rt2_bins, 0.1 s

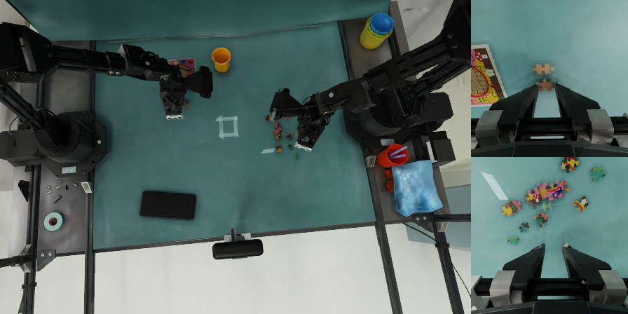R -34 -233 40, 0 0 -100, 91 -42 0, 23. L 105 146 20, 0 1 -100, -100 3 0, 23. Camera -271 -8 861, 21 -1 -98, -10 -100 -1

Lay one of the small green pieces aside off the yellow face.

0 128 128 128 128 128 128 169 128 128 128 128 128 128 179
